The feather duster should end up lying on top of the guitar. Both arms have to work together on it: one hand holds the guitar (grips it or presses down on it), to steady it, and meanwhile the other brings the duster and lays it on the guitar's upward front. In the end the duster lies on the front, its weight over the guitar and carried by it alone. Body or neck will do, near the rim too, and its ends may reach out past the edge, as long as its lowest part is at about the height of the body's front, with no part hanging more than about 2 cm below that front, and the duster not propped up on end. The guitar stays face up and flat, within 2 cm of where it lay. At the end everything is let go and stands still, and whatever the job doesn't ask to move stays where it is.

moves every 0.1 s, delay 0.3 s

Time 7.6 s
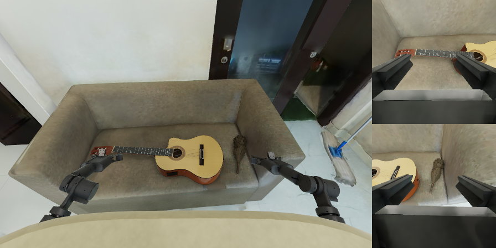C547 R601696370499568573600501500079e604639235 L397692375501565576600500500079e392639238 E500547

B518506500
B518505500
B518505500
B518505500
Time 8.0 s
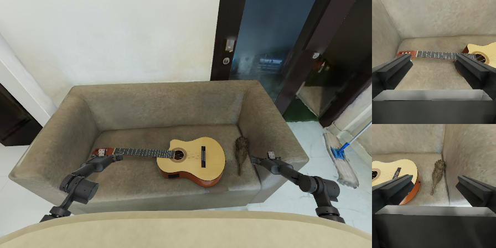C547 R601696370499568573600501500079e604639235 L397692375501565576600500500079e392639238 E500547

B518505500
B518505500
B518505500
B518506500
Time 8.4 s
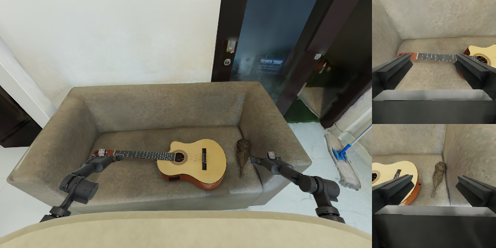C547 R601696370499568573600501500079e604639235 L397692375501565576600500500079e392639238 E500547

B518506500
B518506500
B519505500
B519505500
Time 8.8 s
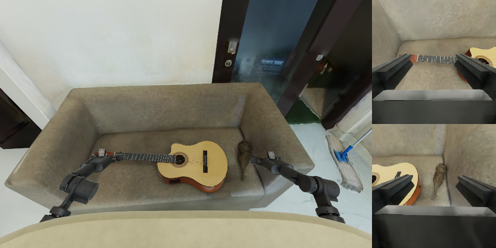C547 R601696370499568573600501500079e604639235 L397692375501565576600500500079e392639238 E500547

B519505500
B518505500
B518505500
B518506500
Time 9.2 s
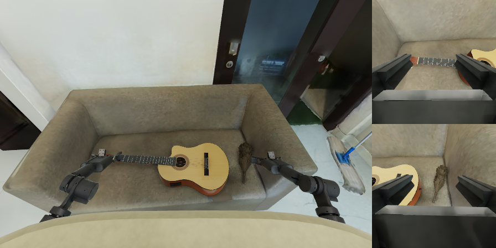C547 R601696370499568573600501500079e604639235 L397692375501565576600500500079e392639238 E500547

B518506500
B518506500
B518505500
B518505500
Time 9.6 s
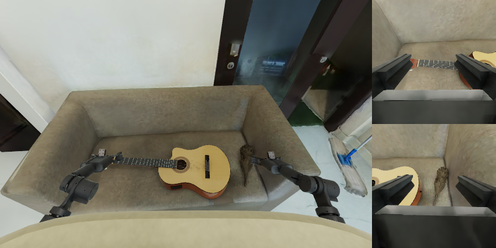C547 R601696370499568573600501500079e604639235 L397692375501565576600500500079e392639238 E500547

B518505500
B518505500
B518505500
B518505500
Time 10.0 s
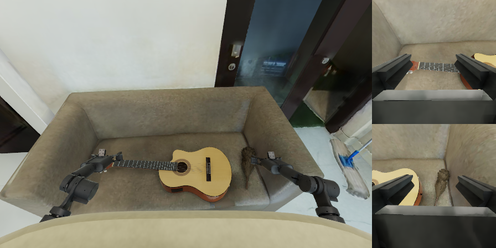C547 R601696370499568573600501500079e604639235 L397692375501565576600500500079e392639238 E500547

B518506500
B518506500
B518506500
B519505500
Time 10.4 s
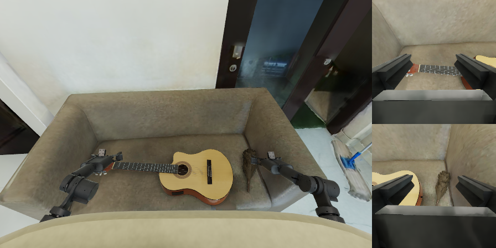C547 R601696370499568573600501500079e604639235 L397692375501565576600500500079e392639238 E500547

B519505500
B519505500
B518505500
B518505500
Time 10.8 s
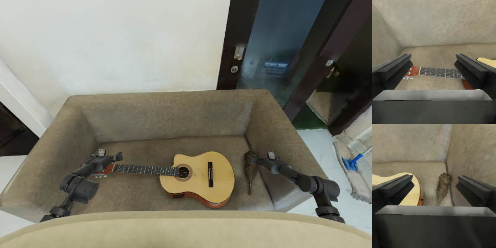C547 R601696370499568573600501500079e604639235 L397692375501565576600500500079e392639238 E500547

B518505500
B518506500
B518506500
B518506500
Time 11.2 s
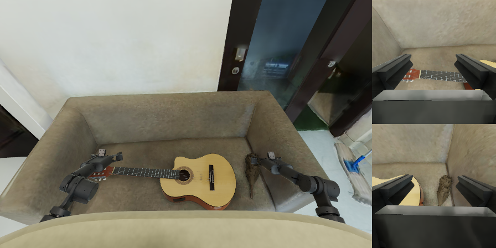C547 R601696370499568573600501500079e604639235 L397692375501565576600500500079e392639238 E500547

B518505500
B518505500
B514504500
B509503500
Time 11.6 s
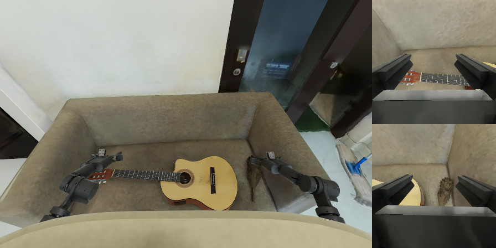C547 R601696370499568573600501500079e604639235 L397692375501565576600500500079e392639238 E500547

hold
hold
hold
hold
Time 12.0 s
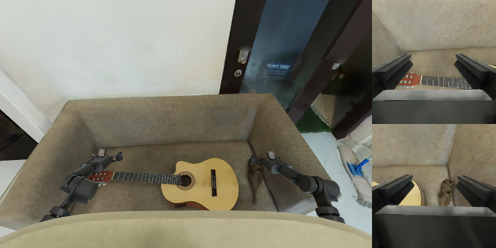C547 R601696370499568573600501500079e604639235 L397692375501565576600500500079e392639238 E500547

L502501501500501500500e499500502
L509506502499504502500e499500505
L518513503497508504500e499500510
L526518504496513506500e498499515
L532522504495516507500e497498519
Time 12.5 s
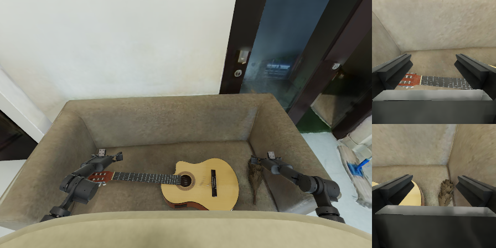C547 R601696370499568573600501500079e604639235 L398693374501565576600500499079e392639239 E500547

L536526503494518508500e497497522
L537529502494521510500e497496525
L536531499494523511500e497495527
L533531496494524512500e496494528
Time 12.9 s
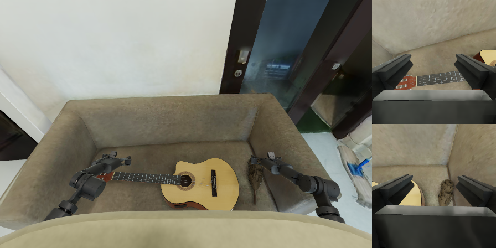C547 R601696370499568573600501500079e604639235 L410702375510571570597509477079e391638245 E500547

L528532494494525513500e496492530
L521532492494526513500e496491530
L513531491494526513500e496489530
L505528491495525513500e496488529
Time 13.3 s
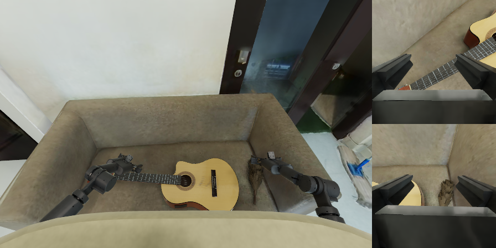C547 R601696370499568573600501500079e604639235 L425716373519580557579522442079e389636256 E500547

L498525491495523513500e496488528
L490523491495522513500e497487527
L484520492496520512500e497487524
L481516493496517511500e497487522
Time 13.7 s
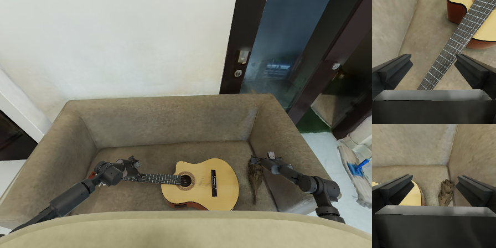C547 R601696370499568573600501500079e604639235 L430730369522588542543530415079e388631269 E500547

L479512495496516510500e498487520
L479509497497513508500e499489517
L482506498497510506500e499491513
L486504499498507505500e500493510
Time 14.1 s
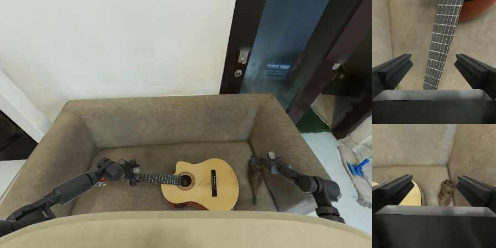C547 R601696370499568573600501500079e604639235 L423738365516594530510529405079e387626279 E500547

L492502500499503503500e499496505
L496501500e499499502
hold
hold
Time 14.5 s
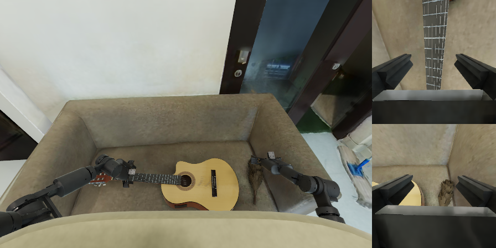C547 R601696370499568573600501500079e604639235 L416741364511596525494526404079e386623284 E500547

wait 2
R503504500499501500500e499500502
R511516500497503500500e497500506
R520532500494506500500e494500512
R525546497492508500500e492500517
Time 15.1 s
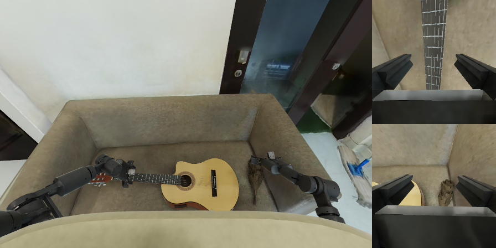C547 R601696370499568573600501500079e603639236 L415741364511596524493525403079e386622285 E500547

R525555493490509500500e490499520
R522560487488509501500e489498523
R514562481488509501500e488497524
R505561477487508502500e487496524
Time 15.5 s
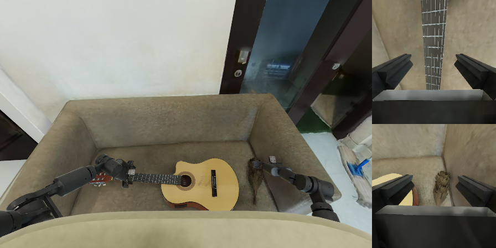C547 R610713368506576565600500490079e601639241 L415741364511596524493525403079e386622285 E500547

R496556474487505503500e488495524
R488547474489504503500e489495521
R485538476491503502500e491495517
R485527481493501502500e493496513
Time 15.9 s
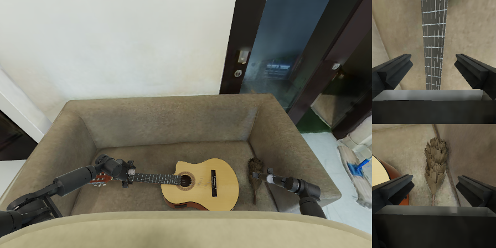C547 R615740358511587548597500478079e596637251 L415741364511596524493525403079e386622285 E500547

R490515489496500502500e496497508
R496505497e499499504
hold
hold
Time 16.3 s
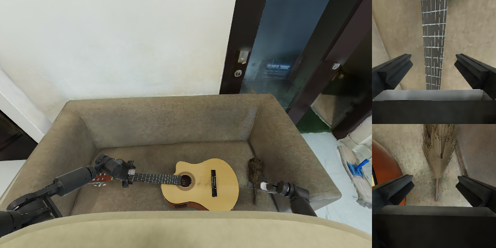C547 R610755349510593536597500474079e593636258 L415741364511596524493525403079e386622285 E500547

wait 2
R501505500500500500492 L501504501
R503511499500501500492 L502509503
R503513499500501499485 L502511504
R502513499500501499485 L502510504500501499500
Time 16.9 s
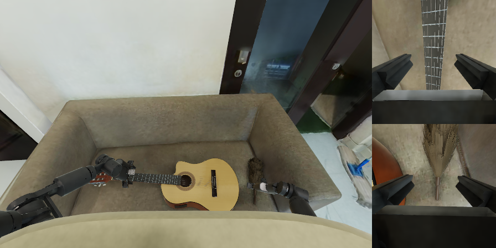C547 R609756348509593536597500474078e593635259 L415742364510596524493525403079e387622285 E500547

R503513500500501500485 L502510503
R504513500500501500485 L502510504
R503510501500501500485 L503508504
R502510501500501500489 L505507506
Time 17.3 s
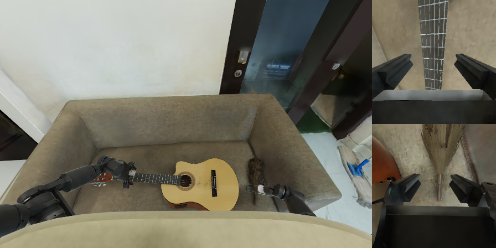C547 R608762347510593535596500473055e593634264 L415746365511596524492525404079e393619290 E500547

R502514501 L503512504
R501516500 L501514503
R501515501 L501513503
R501515501e502514503 L501513503
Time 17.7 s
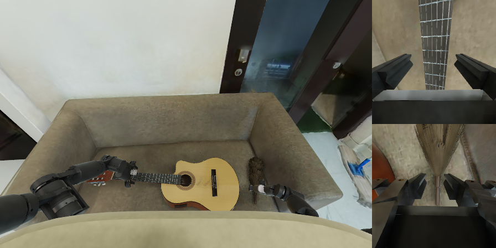C547 R610763349511593536596500472036e595632268 L417747367511596525492526404079e400614296 E500547

R502515501 L501513503
R501513501 L502510503e497515497
R500507501500500500492 L501506501501500500492e498509497
R500503501500500500492 L499504499500500501492
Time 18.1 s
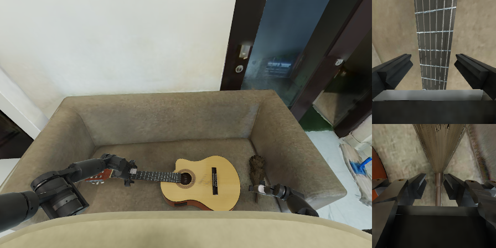C547 R610763348510593535596500472036e595632267 L416746368511596524493525403079e401612297 E500547

R501500501500500500485 L500502499500500500485
R500501499500500500485 L500501500500500500485
R500501499500500500486 L499501499500500500485e502498501
R500501500500500500489e500497504 L500500500500500500485
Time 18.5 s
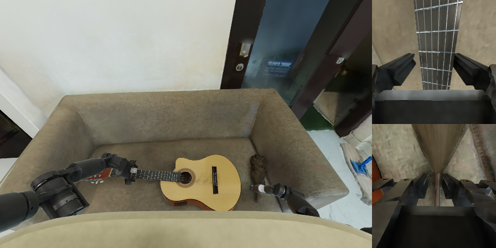C547 R611763349510593535596500472026e596632268 L417745369511596525492526404068e401613297 E500547

R500500500500500500493e500497504 L501500500500500500485
R500500500500500500494 L500500500500500500492
R500495500500500500494e497501494 L500501500500500500492
R499489500e494505486 L500501500500500500492
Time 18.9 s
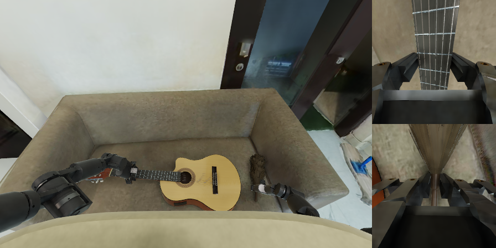C547 R611762349510593535596500472016e596632268 L417745369511596525492526404057e402613297 E500547

R498488498
R497488498
R498488498
R498488498
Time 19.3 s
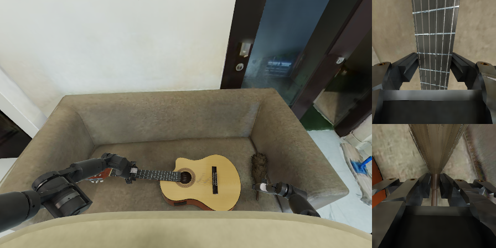C547 R612759350511593536596499472016e595634264 L417745369511596525492526404057e402613297 E500547

R498488499
R499491499
R498491499
R498489499
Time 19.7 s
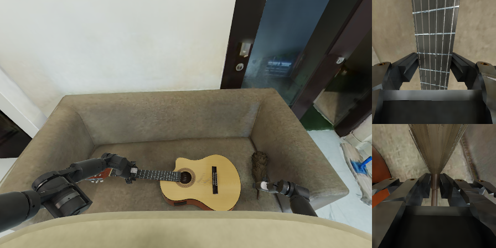C547 R611753349511593536596499472016e593636258 L417745369511596525492526404057e402613297 E500547

R498487499
R499487499
R498488499
R498488499
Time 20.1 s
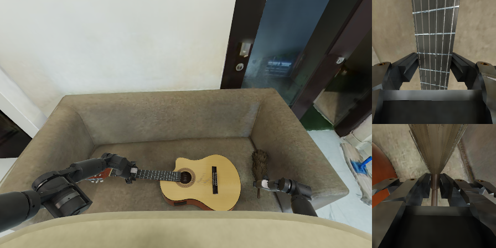C547 R610748349511593536596500472016e591636255 L417745369511596525492526404057e402613297 E500547

R498488499
R499491499
R499492499 Le497497503
R499492499 Le497497503
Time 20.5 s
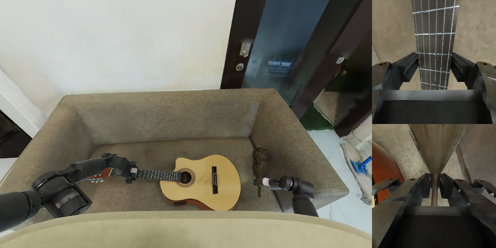C547 R610742349511593536596500472016e590637253 L417745369511596525492526404057e402613297 E500547

R499492499 Le497497503
R499493500 Le497497503
R499494500 Le497497503
R499494499 Le497496503
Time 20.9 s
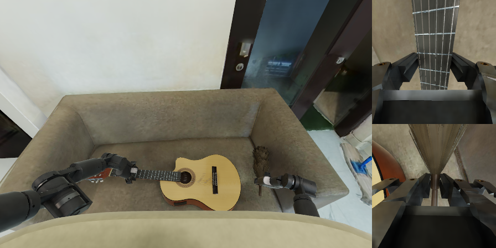C547 R609738349511593536596500472017e589637251 L417745369511596525492526404057e402613297 E500547

R499495499 Le497496503
R500496499 Le497496503
R500496500 Le497496503
R499496500 Le497496503
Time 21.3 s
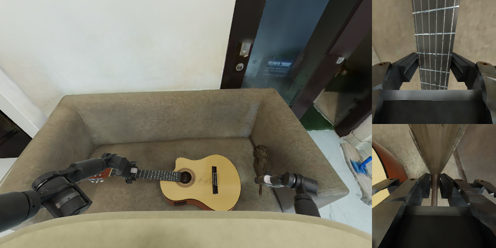C547 R609735349511593536596500472017e588638250 L417745369511596525492526404057e402613297 E500547

R499497500 Le497496503
R500498499 Le497496503
R500497499 Le497496503
R500497500 Le497496504
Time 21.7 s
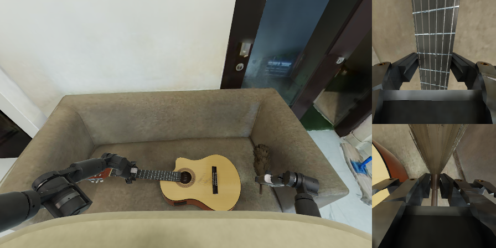C547 R608733349511593536596500472017e588638250 L417745369511596525492526404057e402613297 E500547

R500497500 Le497496504
R499497500 Le497496504
R499498500 Le497496504
R500498500 Le497496504
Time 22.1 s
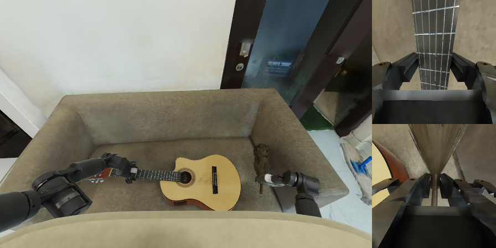C547 R608732349511593536596500472017e588638250 L417745369511596525492526404057e402613297 E500547

R500497499 Le497496504
R500497499 Le497496504
R500498500 Le497496504
Le497496504
